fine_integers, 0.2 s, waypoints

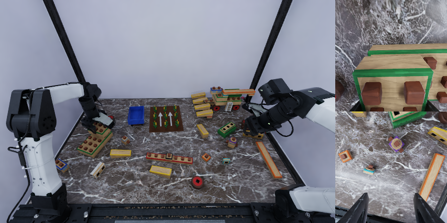R 242 -328 200, 39 11 -91, 27 -96 0, 51. L 381 376 75, 0 0 -100, -93 36 0, 63. Camera -179 3 660, 76 1 -65, 0 -100 -1
24245,-32763,19954,-29890,-4119,-6389,5105,38145,37649,7490,-17784,25864,7,6310

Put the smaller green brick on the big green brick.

24178,-32790,20283,-29855,-4061,-6389,5166,38134,37648,7022,-17818,25821,-14,2148
